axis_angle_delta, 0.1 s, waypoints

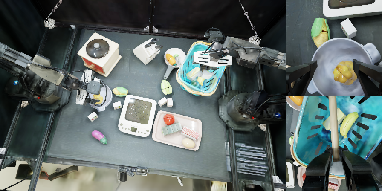R 131 -252 161, 18 3 -98, 2 -100 -3, 10. L 2 209 73, 11 -54 -84, -97 12 -20, 61. Camera -299 -10 877, 36 2 -93, 9 -100 2

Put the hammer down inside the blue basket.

right position: 0.4 -0.6 -5.2; rotation: -0.48 0.00 0.88 3.0; gripper: 0.3
left position: 0.0 -0.1 0.1; rotation: -0.98 0.18 0.01 0.2
